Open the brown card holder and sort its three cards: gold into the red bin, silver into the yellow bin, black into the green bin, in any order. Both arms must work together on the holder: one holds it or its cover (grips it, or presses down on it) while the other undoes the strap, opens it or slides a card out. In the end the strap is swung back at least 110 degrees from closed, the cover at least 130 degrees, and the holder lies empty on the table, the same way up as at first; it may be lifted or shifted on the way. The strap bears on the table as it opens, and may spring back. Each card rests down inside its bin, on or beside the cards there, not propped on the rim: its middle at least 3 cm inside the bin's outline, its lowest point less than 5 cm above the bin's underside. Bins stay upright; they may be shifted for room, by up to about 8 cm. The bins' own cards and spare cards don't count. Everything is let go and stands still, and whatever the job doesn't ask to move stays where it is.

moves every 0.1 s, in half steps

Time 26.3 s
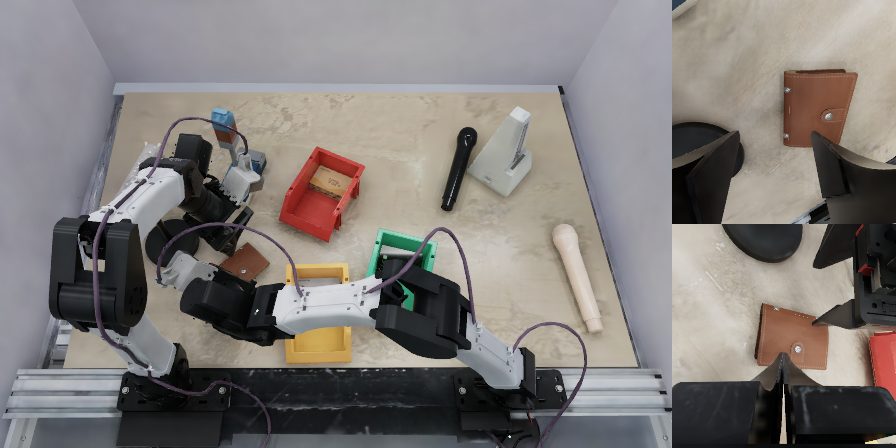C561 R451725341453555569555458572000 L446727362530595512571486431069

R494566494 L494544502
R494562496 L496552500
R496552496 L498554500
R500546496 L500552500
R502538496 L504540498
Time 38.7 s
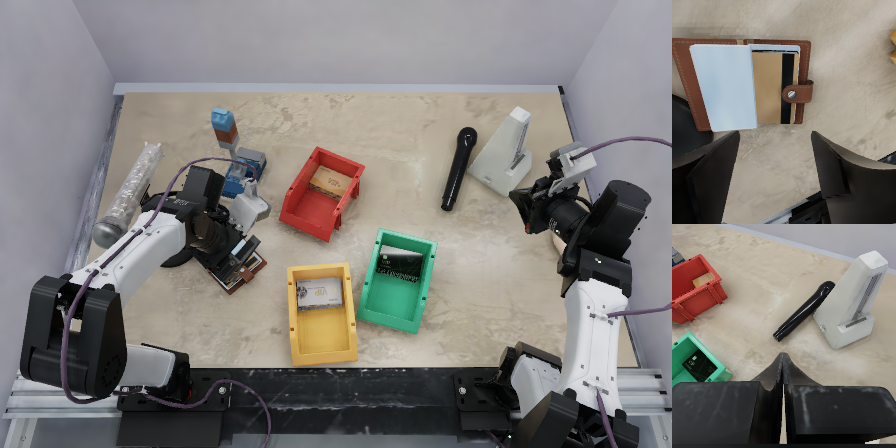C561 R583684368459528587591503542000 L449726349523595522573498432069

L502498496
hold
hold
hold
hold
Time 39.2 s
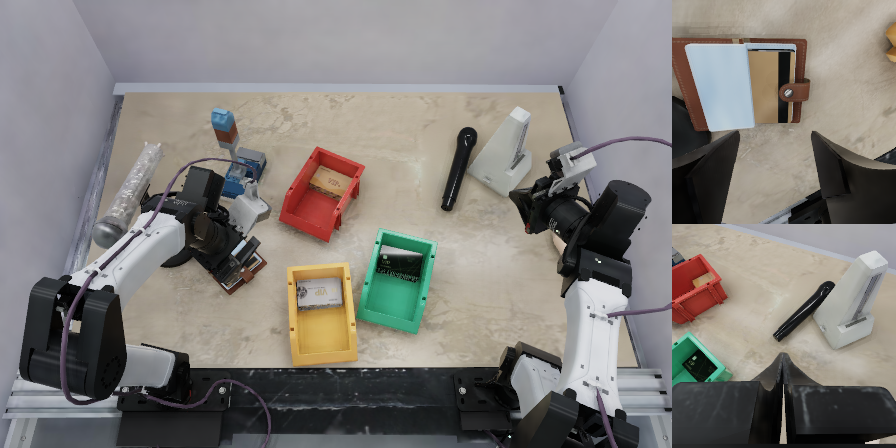C561 R583684368459528587591503542000 L449726348524595521572497431069

hold
hold
L475514487491500510460
L453526474485502517460
L438536463479504523460
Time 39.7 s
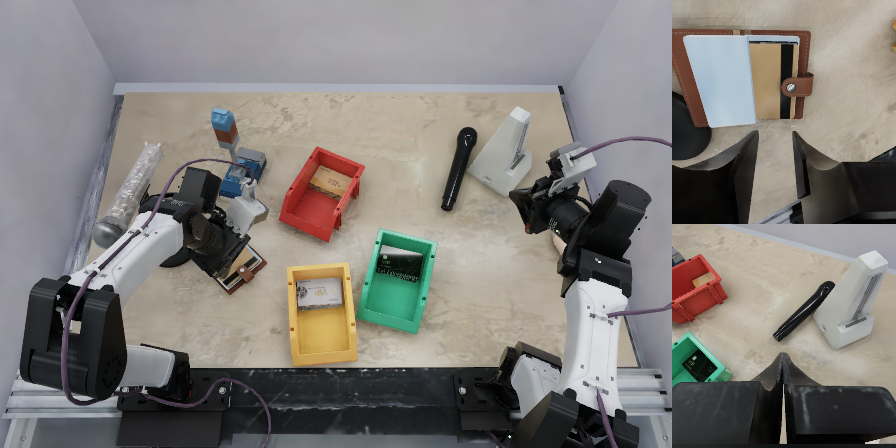C561 R583684368459528587591503542000 L446727346522596519572497431029

L442544459481504521469
L452548463485504515474
L462544470491502512490
L469536482498502508500
L478528499502502508500
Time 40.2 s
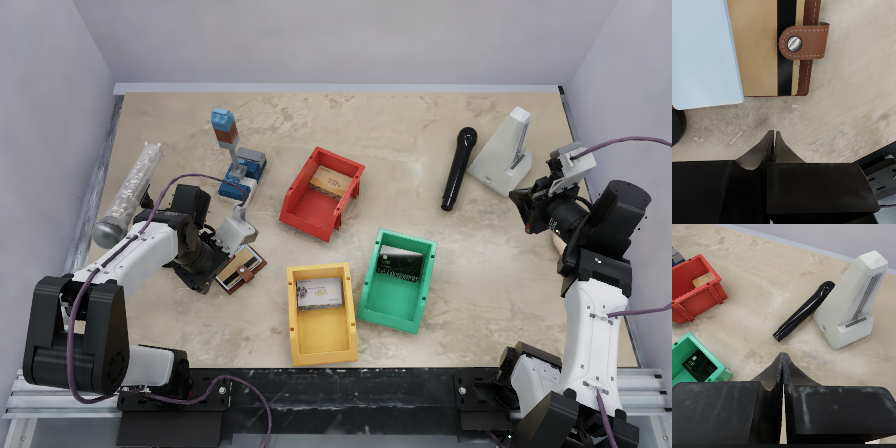C561 R583684368459528587591503542000 L439734338517598509572494431000

L486524507506502506500
L489520513506502506500
L489518511506500506500
L489518511504500506500
L491520512502500506500
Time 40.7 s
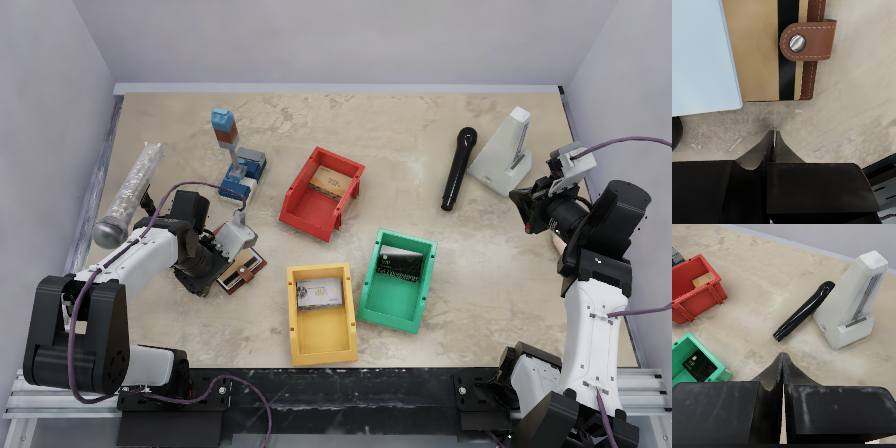C561 R583684368459528587591503542000 L439737339517598511571495430000

L491520510502498506500
L491520510500498506500
L490516507500498506500
L490512507500498506500
L490510505500498506500
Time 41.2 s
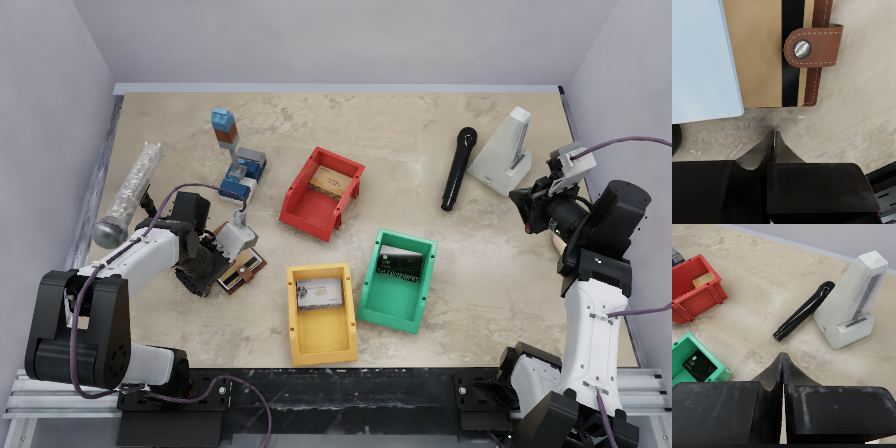C561 R583684368459528587591503542000 L439738339517598512571496430000

L492510506500500506500
L492510504500500506500
L492510504500500506500
L492508502
L492508502
L492508502
L494508502
L494508502
L494508502
L494508502
L494508502
L494508502
L494508502
L494494504491500514500
L496482504483500521500
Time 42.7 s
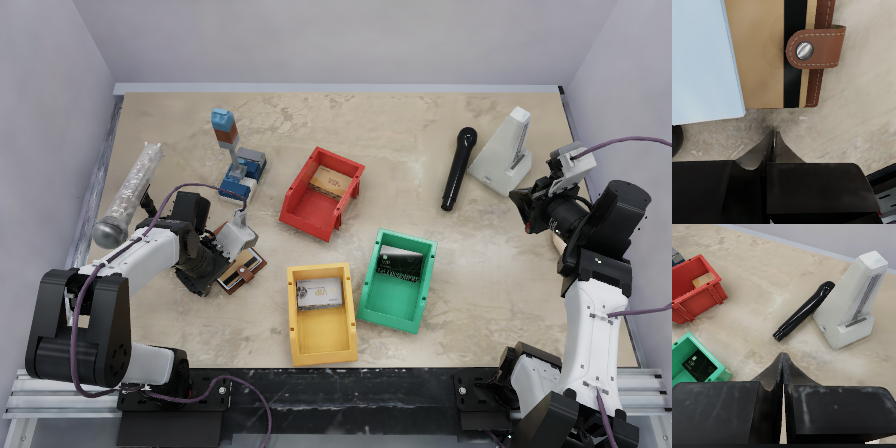C561 R583684368459528587591503542000 L439739339517598512571496430000

L496484508474498531500
L500484508470498532500
L502492508477496527500
L504498504481494521500
L502496500489494513500
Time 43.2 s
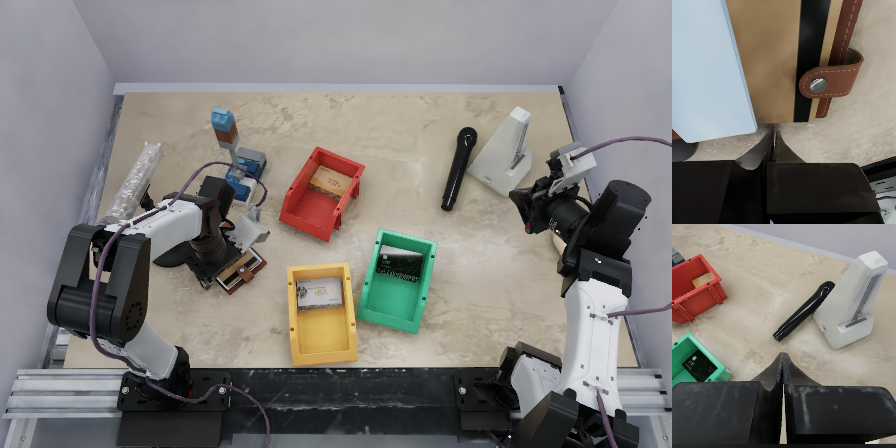C561 R583684368459527587591503542000 L439739343502600498570497429000

L508494504493494510500
L509492511498496506500
L513492513500496506500
L513492515
L515492515
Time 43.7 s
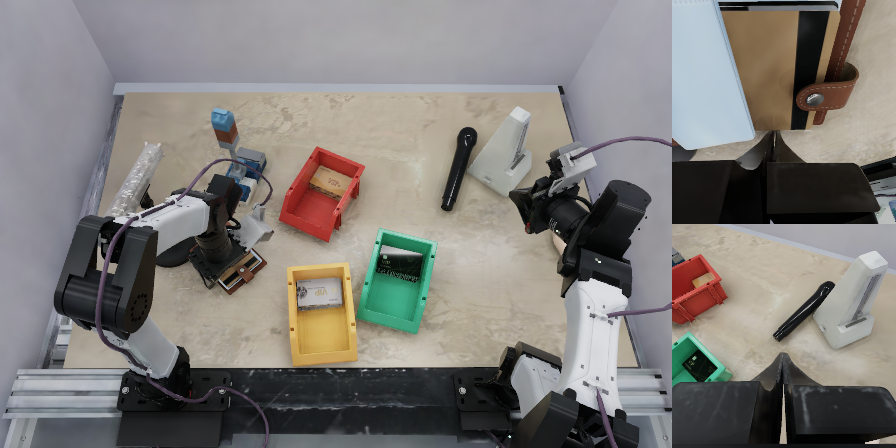C561 R583684368459527587591503542000 L441739344500600496571497429000

L517492519
L513490515
L509490511
L506490508
L508492508
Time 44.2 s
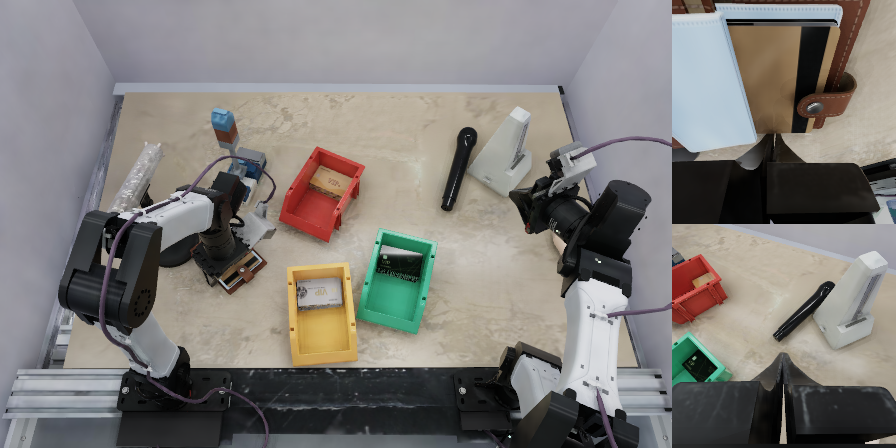C561 R583684368459527587591503542000 L442739345499600496571498430000

L508492508
L506492508
L506492506
L502496504
hold
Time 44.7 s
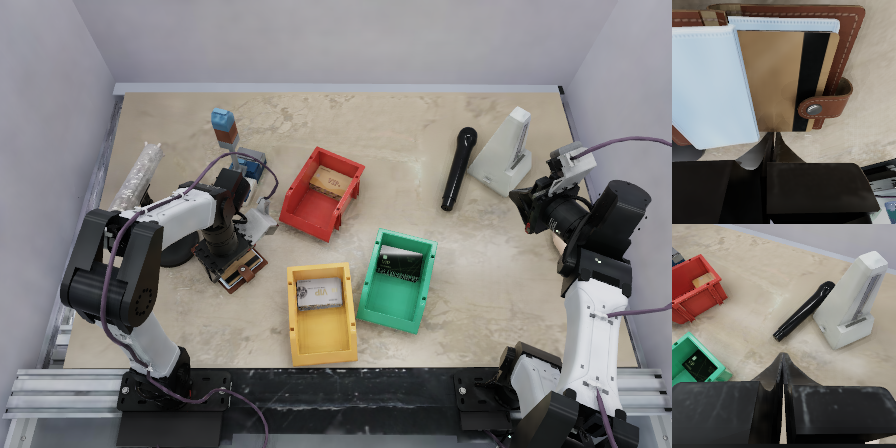C561 R583684368459527587591503542000 L443738346499600497572499430000

L498500496
L498500494
hold
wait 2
L504502504
L508502508502502498500
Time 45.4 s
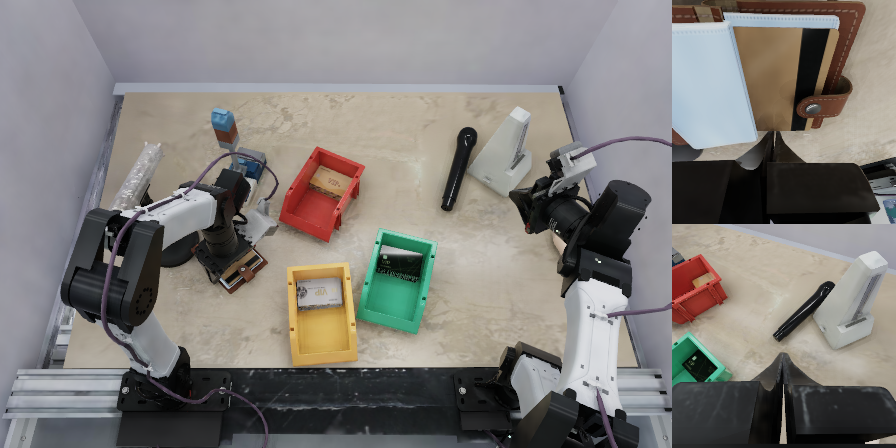C561 R583684368459527587591503542000 L443738346498600496572498430000

L513502515504502496500
L517502519504500494500
L523500525509500490500
L525500527511500489500
L529500530511500489500
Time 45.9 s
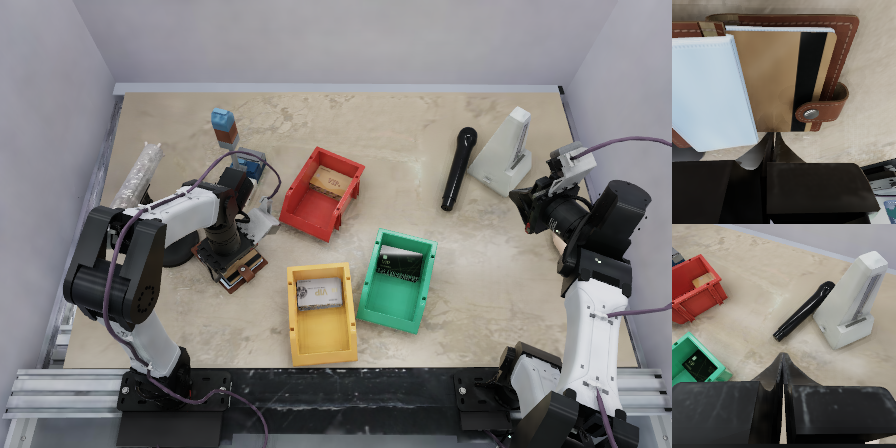C561 R583684368459527587591503542000 L444738347498600496571499430000

L534500536513500487500
L538498538513500485500
L538500538511500485500
L538498536509498486500
L538498536507500488500
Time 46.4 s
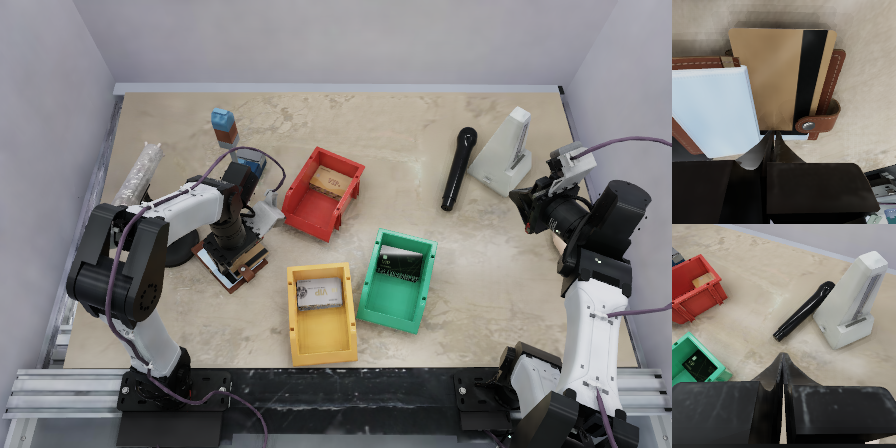C561 R583684368459527587591503542000 L448737351501600500571500430000

L536496534505500490500
L534496530505500490500
L533496526502498492500
L533496524500498492500
L533496524500498492500
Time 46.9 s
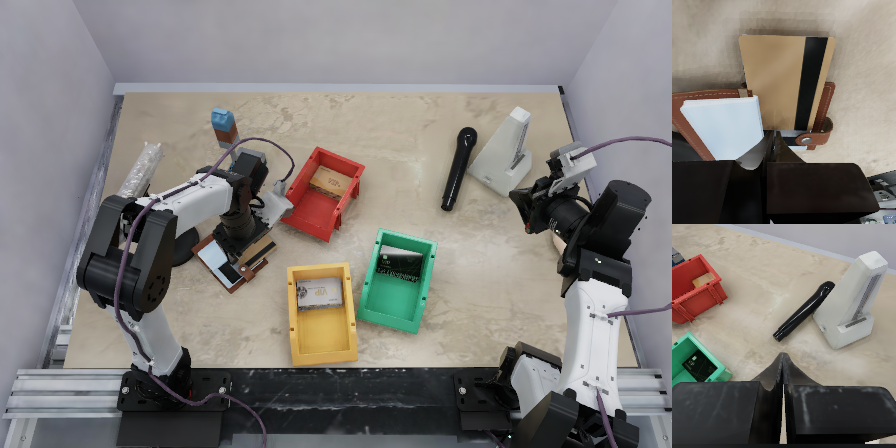C561 R583684368459527587591503542000 L452736357502600503571500430000

L531496522500500494500
L525484513503500488500
L522468509507500484500
L521456511515500479500
L527440519521500473500
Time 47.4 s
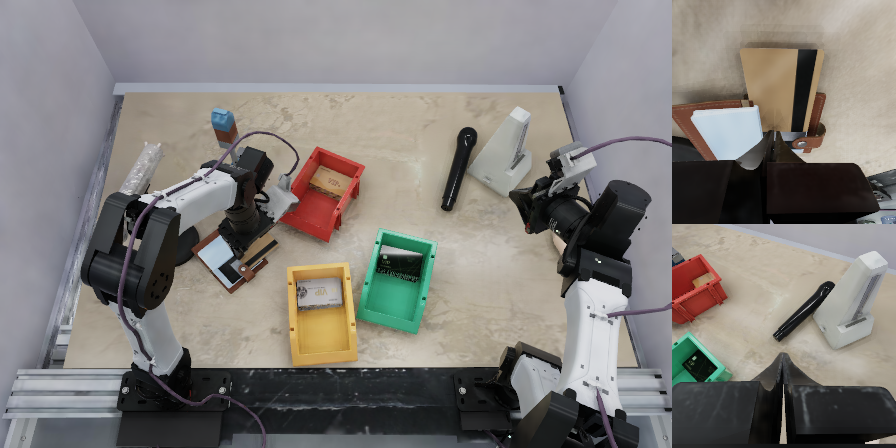C561 R583684368459527587591503542000 L455735359504600503571499430000

L531434526530500466500
L531440526532500464500
L523464519524500471500
L515482513515500479500
L511494511509500484500
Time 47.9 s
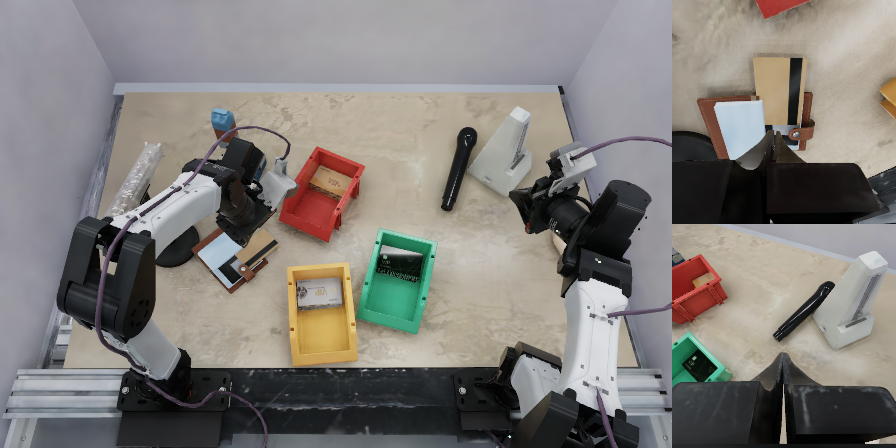C561 R583684368459527587591503542000 L459726361518597517571499430000

L508498508507500488500
L506496508507500490500
L506496508507500490500
L506494506507500490500
L504494506504502492500
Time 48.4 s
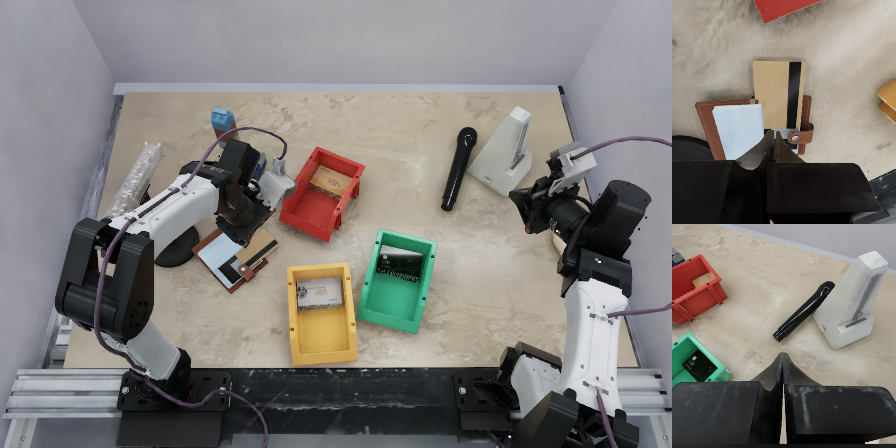C561 R583684368459527587591503542000 L459726362521596519572498430000

L504494504504502496500
L504496502
L502500500
hold
hold
L517508515500502500540
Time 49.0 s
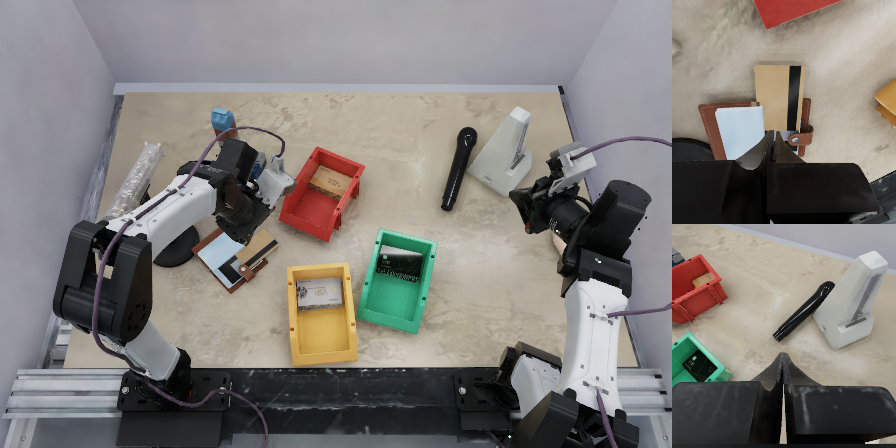C561 R583684368459527587591503542000 L460726362523595520572497430004

L534516530502502500540
L550522545502502500540
L561528557502502498526
L549536551502500498522
L534544542502496500512
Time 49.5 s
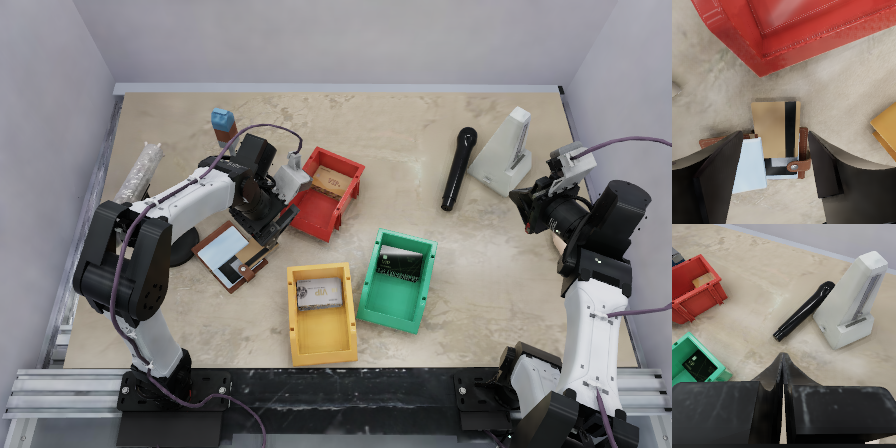C561 R583684368459527587591503542000 L467730368524595520569497427063

L519546527
L515546519
L509542515
L506544506
L502540500
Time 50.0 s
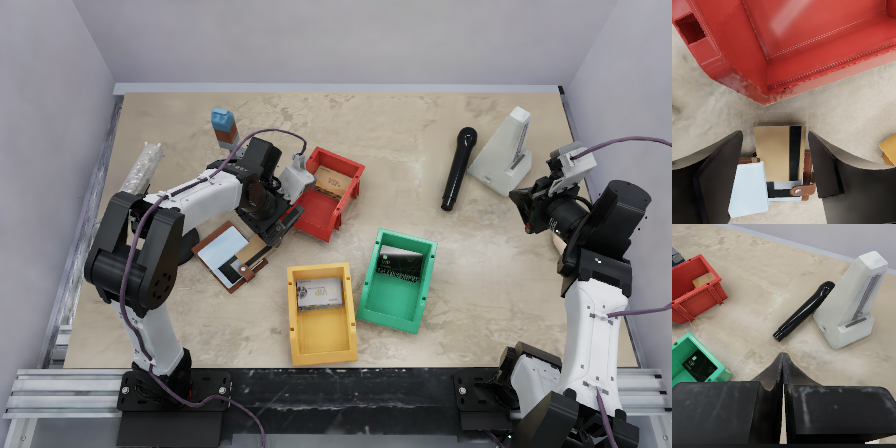C561 R583684368459527587591503542000 L469735371526594522569498428063

L500534496496496504500
L500526498496496504500
L500524496496496504500
L498524494496496504500
L498524494494496504500
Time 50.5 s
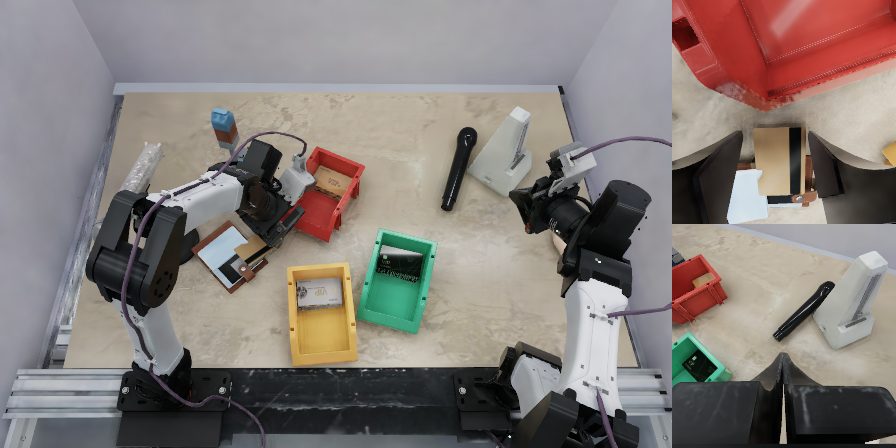C561 R583684368459527587591503542000 L469737372526594522569498428063

L498522494494498504500
L498514496
L498504500
L498504500
L498504500
